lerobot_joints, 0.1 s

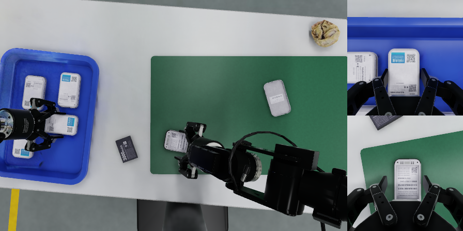R joints 53 0 -19 67 -120 22 0, 231 16 35, 5 42 -91, 99 -14 -1, 74. L joints -46 24 39 -22 -51 -36 38, 272 374 13, -3 -34 -94, -100 7 0, 67. Camera 307 31 695, 1 1 -100, 4 -100 -1
{"right_j1.pos": 52.6, "right_j2.pos": 0.4, "right_j3.pos": -18.6, "right_j4.pos": 66.7, "right_j5.pos": -120.0, "right_j6.pos": 21.8, "right_j7.pos": 0.4, "right_grip.pos": 84, "left_j1.pos": -46.5, "left_j2.pos": 24.3, "left_j3.pos": 39.3, "left_j4.pos": -21.8, "left_j5.pos": -51.1, "left_j6.pos": -36.2, "left_j7.pos": 37.8, "left_grip.pos": 76}

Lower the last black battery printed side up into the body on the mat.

{"right_j1.pos": 54.4, "right_j2.pos": -1.6, "right_j3.pos": -17.0, "right_j4.pos": 71.4, "right_j5.pos": -119.5, "right_j6.pos": 24.4, "right_j7.pos": -1.0, "right_grip.pos": 85, "left_j1.pos": -47.7, "left_j2.pos": 24.7, "left_j3.pos": 42.9, "left_j4.pos": -23.1, "left_j5.pos": -53.5, "left_j6.pos": -36.4, "left_j7.pos": 36.7, "left_grip.pos": 75}
